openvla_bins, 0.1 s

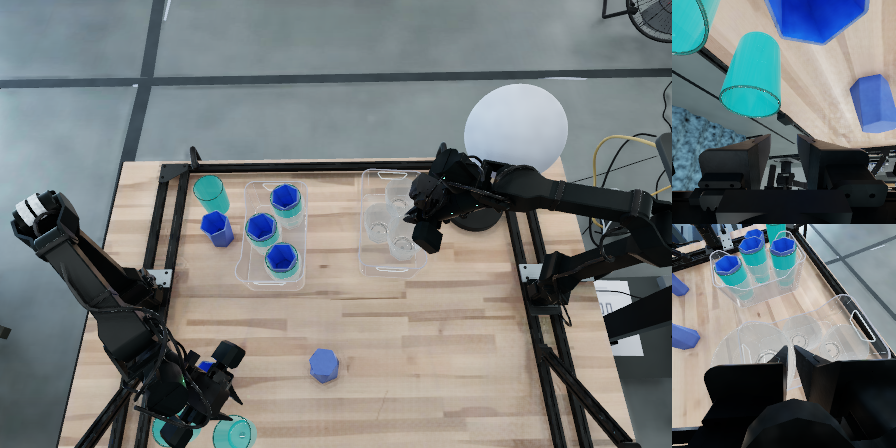R 159 -14 933, -61 23 75, 31 -81 50, 6. L -193 343 797, 58 64 50, 49 -77 41, 26. Camera 1018, -1 -43 -90

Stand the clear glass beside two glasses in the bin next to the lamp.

129 129 130 128 128 127 0 128 130 129 127 128 128 85
